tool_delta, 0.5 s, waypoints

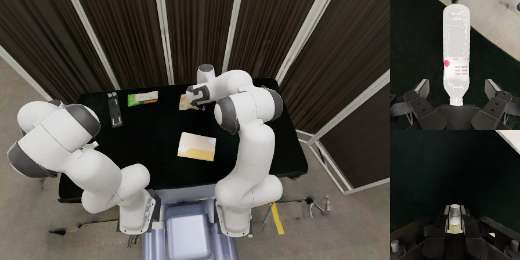R 62 1070 734, 0 100 -2, -88 -1 -48, 14. L -628 1032 457, -13 98 -12, -66 0 75, 85. Camera 1151, 1 88 47, 100 -1 0

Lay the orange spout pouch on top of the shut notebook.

R581564395500499499486 L500500500500500500500
